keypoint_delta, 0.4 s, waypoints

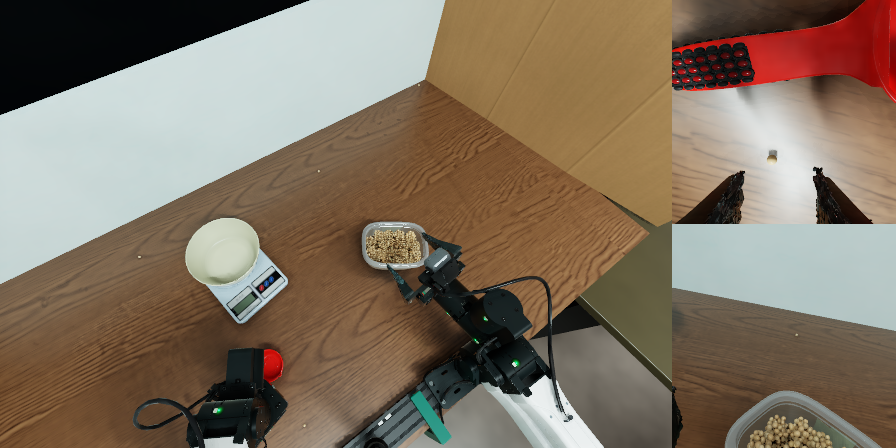R 149 574 223, -62 7 78, 76 -22 62, 92. L -137 722 -56, 0 100 -2, 65 1 76, 25. Camera 771, 1 89 45, 100 -1 0

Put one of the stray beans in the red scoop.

L507528484503500504498500496
